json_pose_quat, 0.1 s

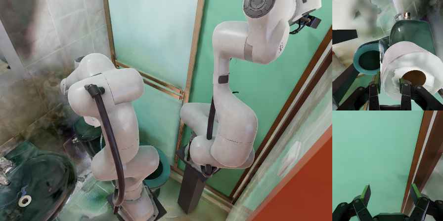R -144 -376 828, 7 -93 -35, -100 -7 0, 87. L 468 147 184, -1 2 -100, 100 -6 -1, 40. Camera -431 428 1137, 51 -46 -73, -63 -78 5
{"right": {"position": [-0.144, -0.376, 0.828], "rotation": [0.389, 0.601, -0.560, 0.417], "gripper": 0.087}, "left": {"position": [0.468, 0.147, 0.184], "rotation": [0.011, -0.729, -0.685, -0.002], "gripper": 0.040}}

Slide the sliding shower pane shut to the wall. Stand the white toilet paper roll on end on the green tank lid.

{"right": {"position": [-0.143, -0.377, 0.832], "rotation": [0.390, 0.600, -0.559, 0.419], "gripper": 0.088}, "left": {"position": [0.525, 0.152, 0.130], "rotation": [0.007, -0.748, -0.663, -0.020], "gripper": 0.018}}
